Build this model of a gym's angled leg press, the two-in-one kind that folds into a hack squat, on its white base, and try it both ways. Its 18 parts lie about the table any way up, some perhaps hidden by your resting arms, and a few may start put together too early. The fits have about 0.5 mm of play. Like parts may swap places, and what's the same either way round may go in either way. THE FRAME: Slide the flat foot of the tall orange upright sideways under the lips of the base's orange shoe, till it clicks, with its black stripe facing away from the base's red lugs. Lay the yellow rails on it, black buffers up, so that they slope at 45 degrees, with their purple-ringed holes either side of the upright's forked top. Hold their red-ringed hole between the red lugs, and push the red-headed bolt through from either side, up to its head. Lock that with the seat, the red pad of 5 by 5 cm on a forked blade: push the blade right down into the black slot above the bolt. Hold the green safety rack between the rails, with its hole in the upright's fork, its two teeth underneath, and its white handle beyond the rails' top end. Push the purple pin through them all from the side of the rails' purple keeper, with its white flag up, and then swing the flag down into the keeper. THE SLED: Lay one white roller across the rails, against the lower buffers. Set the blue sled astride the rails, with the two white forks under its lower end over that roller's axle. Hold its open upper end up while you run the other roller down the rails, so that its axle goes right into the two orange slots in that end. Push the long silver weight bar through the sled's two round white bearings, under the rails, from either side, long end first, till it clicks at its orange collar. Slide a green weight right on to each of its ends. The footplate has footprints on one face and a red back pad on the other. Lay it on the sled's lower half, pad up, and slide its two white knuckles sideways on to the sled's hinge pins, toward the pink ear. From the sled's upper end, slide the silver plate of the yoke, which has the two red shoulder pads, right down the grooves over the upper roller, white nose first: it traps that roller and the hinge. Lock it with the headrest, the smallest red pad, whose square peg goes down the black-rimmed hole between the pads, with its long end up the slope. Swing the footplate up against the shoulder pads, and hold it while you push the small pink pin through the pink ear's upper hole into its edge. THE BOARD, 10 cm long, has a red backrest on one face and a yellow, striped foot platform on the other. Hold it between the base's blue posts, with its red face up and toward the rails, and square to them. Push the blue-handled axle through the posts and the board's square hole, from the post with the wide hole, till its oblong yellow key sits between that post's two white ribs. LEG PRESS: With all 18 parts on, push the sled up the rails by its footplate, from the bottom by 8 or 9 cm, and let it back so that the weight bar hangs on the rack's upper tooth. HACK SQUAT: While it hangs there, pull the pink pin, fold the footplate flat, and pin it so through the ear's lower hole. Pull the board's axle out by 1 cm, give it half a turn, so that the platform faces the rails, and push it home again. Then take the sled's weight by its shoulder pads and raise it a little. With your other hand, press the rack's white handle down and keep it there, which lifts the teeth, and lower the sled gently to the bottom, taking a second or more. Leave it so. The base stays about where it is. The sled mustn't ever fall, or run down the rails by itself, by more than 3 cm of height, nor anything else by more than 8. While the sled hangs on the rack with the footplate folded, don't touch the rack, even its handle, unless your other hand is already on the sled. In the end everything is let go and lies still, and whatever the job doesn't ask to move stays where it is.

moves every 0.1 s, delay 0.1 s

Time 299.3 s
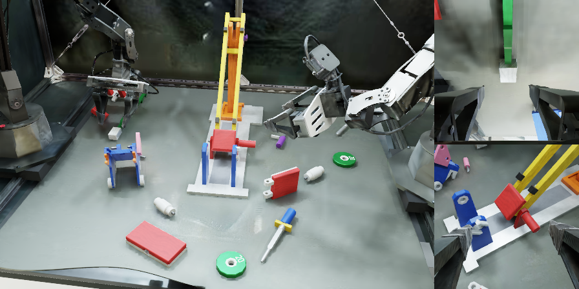C534 R529602431426539555559497581066 L435636476488586451402499521053

L500507500
L500508500
L500507500
L500507500
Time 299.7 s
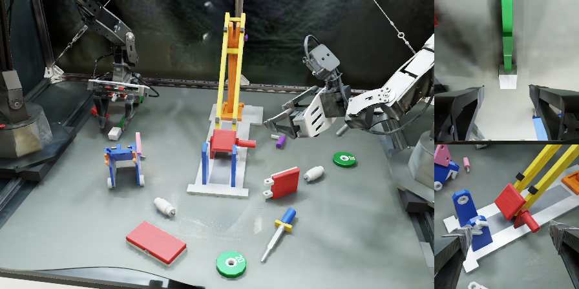C534 R529602431426539555559497581066 L435639476488586451402499521053

L500507500
L500506500
L499507500
L499507500
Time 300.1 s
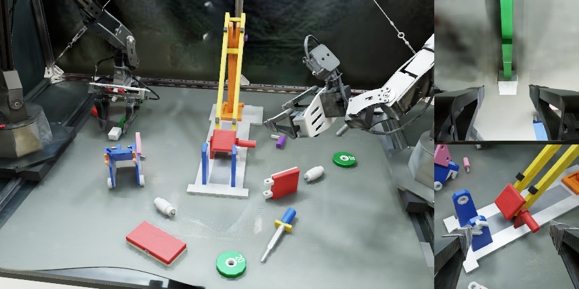C534 R529602431426539555559497581066 L435641476488586451402499521053

L499505499
L500502499
hold
hold
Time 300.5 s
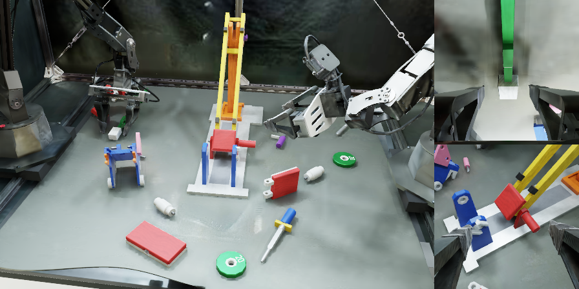C534 R529602431426539555559497581066 L435642476488586451402499521053

hold
L499501500501500500460
L500501500501500500460
L500500500500500500461
L500500500500501500479
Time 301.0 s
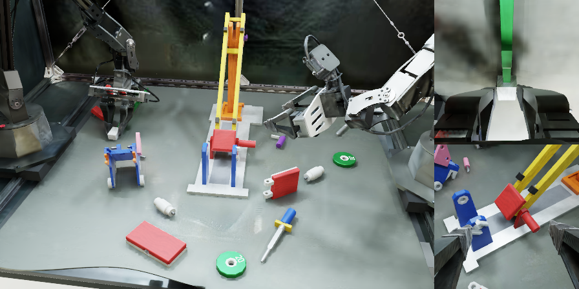C534 R529602431426539555559497581066 L435643476489586451402499521022

L500500499500501500479
L500500500500500500479
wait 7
R506496509496510498468 L500493500
R512491517493519496468 L500486500
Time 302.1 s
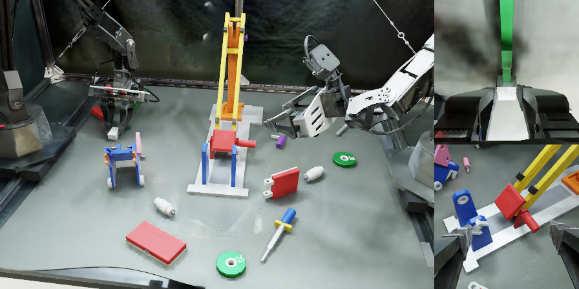C534 R529602431427540556560497580060 L435642476488586451402499521022

R512495530488530495480 L500488500
R511505540483537494500 L502492502
R511515547481541494500 L503495503
R511519546480541495500 L503496503
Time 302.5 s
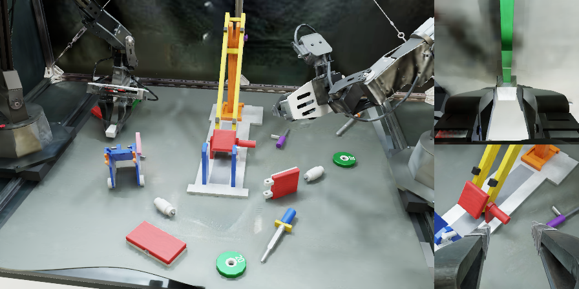C534 R534603441453554570584502554034 L434640475488586450402499521022

R510523542479541496500 L503496503
R510525539479541497500 L503496503
R509528537478540498500 L503496503
R507530534478539499500 L503497503
